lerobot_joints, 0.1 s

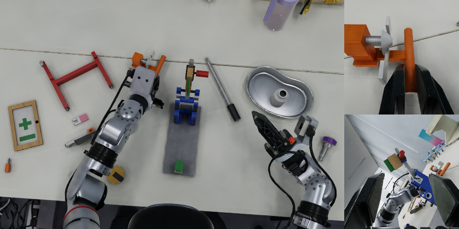R joints -15 -36 -19 13 84 56 49, 304 -170 150, 64 69 32, 50 -7 -86, 55. L joints -47 21 -24 22 -37 35 8, 436 66 31, 83 -29 -48, -33 -94 0, 12. Camera 68 2 925, 29 1 -96, 5 -100 0
{"right_j1.pos": -14.6, "right_j2.pos": -35.6, "right_j3.pos": -19.4, "right_j4.pos": 13.3, "right_j5.pos": 83.9, "right_j6.pos": 55.7, "right_j7.pos": 49.2, "right_grip.pos": 67, "left_j1.pos": -46.8, "left_j2.pos": 21.2, "left_j3.pos": -24.2, "left_j4.pos": 21.8, "left_j5.pos": -36.8, "left_j6.pos": 34.8, "left_j7.pos": 8.0, "left_grip.pos": 15}

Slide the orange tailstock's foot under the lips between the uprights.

{"right_j1.pos": -14.6, "right_j2.pos": -35.6, "right_j3.pos": -19.4, "right_j4.pos": 13.3, "right_j5.pos": 83.9, "right_j6.pos": 55.7, "right_j7.pos": 49.2, "right_grip.pos": 68, "left_j1.pos": -47.0, "left_j2.pos": 21.4, "left_j3.pos": -23.5, "left_j4.pos": 21.7, "left_j5.pos": -37.1, "left_j6.pos": 34.5, "left_j7.pos": 8.1, "left_grip.pos": 0}
